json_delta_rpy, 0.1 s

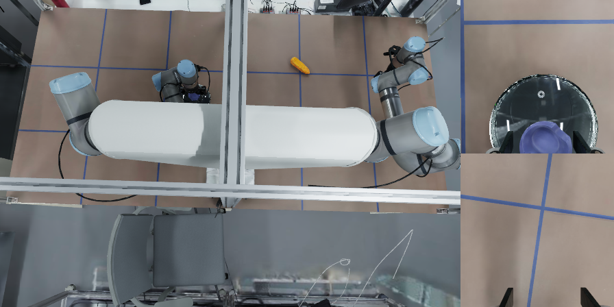R 471 -810 168, -9 -8 -99, 14 -99 6, 87. L 390 204 123, 0 0 -100, -1 -100 0, 79. Camera -248 11 1616, 21 -1 -98, 2 -100 1

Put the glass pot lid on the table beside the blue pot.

{"left": {"position": {"x": 0.1, "y": 0.4, "z": -1.2}, "grip": 0.43}}
